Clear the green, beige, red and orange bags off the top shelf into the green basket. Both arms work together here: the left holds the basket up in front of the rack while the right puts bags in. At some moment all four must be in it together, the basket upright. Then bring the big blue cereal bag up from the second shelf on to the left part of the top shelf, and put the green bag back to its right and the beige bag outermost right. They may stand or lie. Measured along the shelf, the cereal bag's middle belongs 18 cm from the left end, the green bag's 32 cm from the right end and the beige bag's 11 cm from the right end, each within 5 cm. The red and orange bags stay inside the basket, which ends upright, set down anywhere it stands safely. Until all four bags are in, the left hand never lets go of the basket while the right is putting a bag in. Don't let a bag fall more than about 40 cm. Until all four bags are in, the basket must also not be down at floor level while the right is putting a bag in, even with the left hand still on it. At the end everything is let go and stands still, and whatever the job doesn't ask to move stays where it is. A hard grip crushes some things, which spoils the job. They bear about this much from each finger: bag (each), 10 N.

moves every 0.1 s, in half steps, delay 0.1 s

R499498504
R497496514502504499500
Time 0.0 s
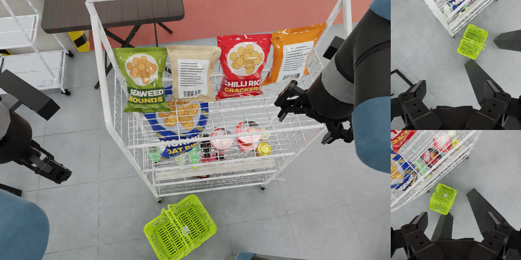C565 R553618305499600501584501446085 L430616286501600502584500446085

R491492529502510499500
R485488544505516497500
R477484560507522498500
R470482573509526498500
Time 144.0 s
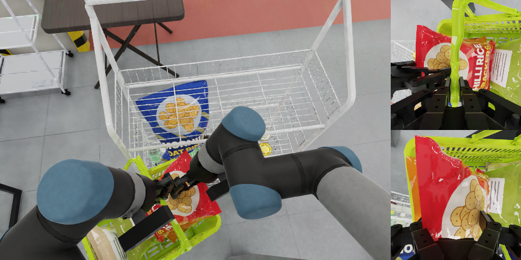C565 R491672285459588476425452455067 L479649276524596514420527447011

R492506492497498503500
R494504492
R494506492
R495504495
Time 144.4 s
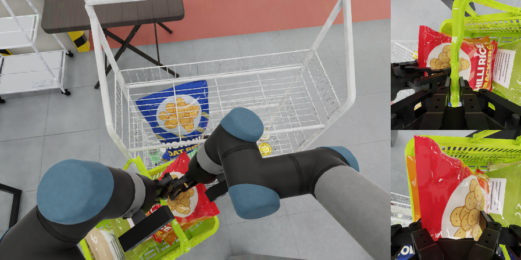C565 R490673284458587475426451455067 L479649276524596514420527447011

R493506494498500501500
R495504495
R493504494
R496504493500500502500
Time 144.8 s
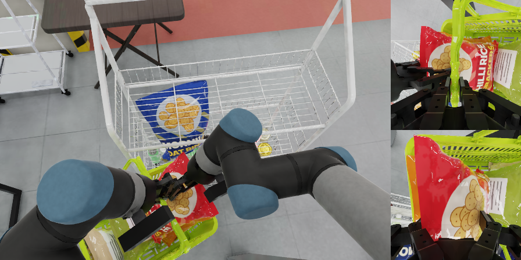C565 R489673284457587474426450455067 L479649276524596514420527447011

R494504492
R495504495
R495502495498500501500
R495504495
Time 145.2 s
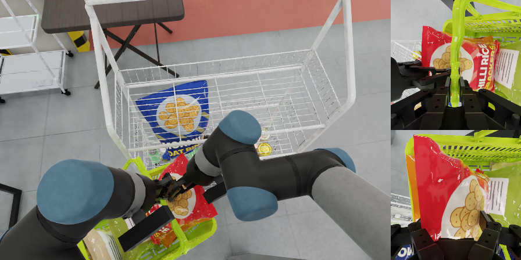C565 R488674283457586474426450455067 L479649276524596514420527447011

R495504495
R495504497500500502500
R497502495
R497502495
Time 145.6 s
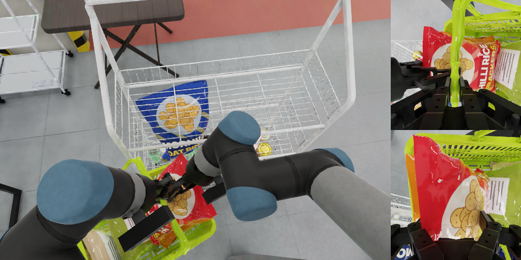C565 R488674283456586474427449455067 L479649276524596514420527447011

R499502496
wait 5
R500498500
R502496500
R505490503
R509486506
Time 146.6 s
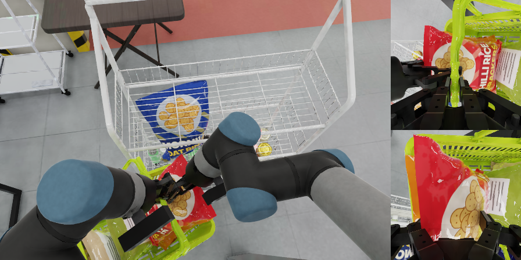C565 R488674282456586473427448456067 L479649276524596514420528447011

R510484509
R512484511
R511482513
R511480515
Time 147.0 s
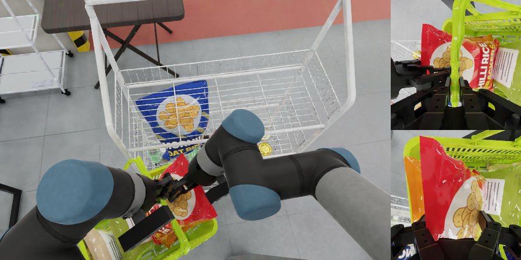C565 R490672282456585473427448456067 L479649276524596514420528447011

R511480515
R511480513
R513482514
R513482514500500500500
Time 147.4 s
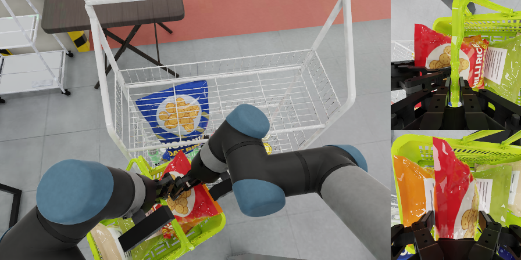C565 R491669283456585473427448456067 L479649276524596514420528447011

R513480515
R513478515
R514474518
R518472519
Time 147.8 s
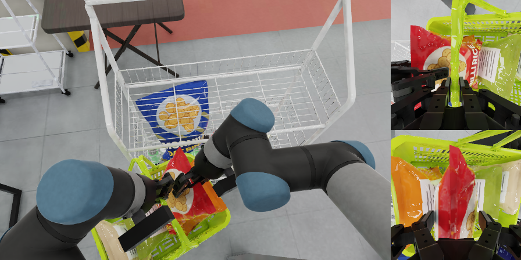C565 R493666284456585471427447456067 L479649276524596514420528447011

R520470519
R520470519
R520468519
R520468519
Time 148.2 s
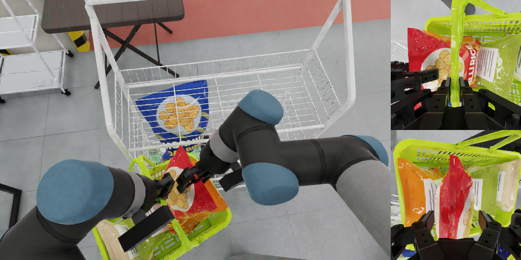C565 R496662286456585471427447456067 L479649276524596514420528447011

R520470519
R520470519
R520470517
R520470517
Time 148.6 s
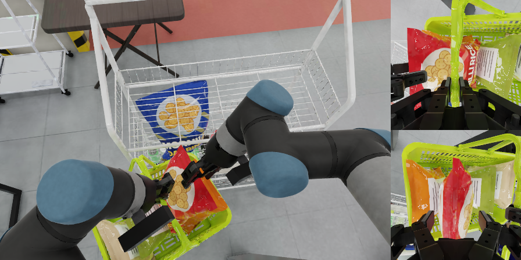C565 R499657289456585471427447456067 L479649276524596514420528447011

R518472517
R518470519
R520468519
R522468518
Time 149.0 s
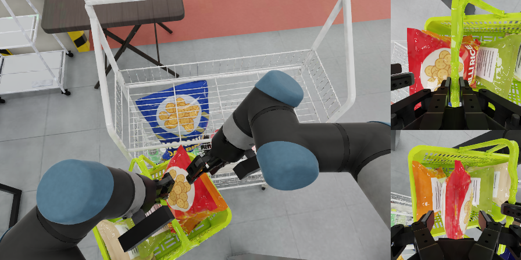C565 R502653290456585471427447456067 L479649276524596514420528447011

R520470517
R518470517
R520470517
R522470518
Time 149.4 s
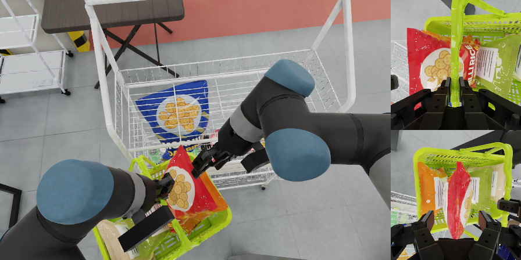C565 R505648292456585472427447456067 L479649276524596514420528447011

R518472517
R517474514
R515476514
R512484511
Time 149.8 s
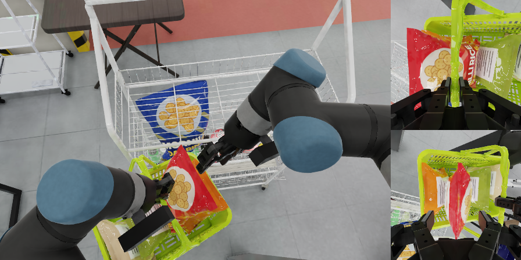C565 R508644294456585472427447456067 L479649276524596514420528447011

R506490510
R505494505
R505494505
R505496505
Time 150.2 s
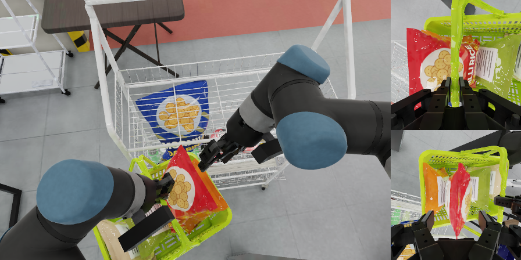C565 R509643294456585472427448456067 L479649276524596514420528447011

R503498505
hold
hold
hold
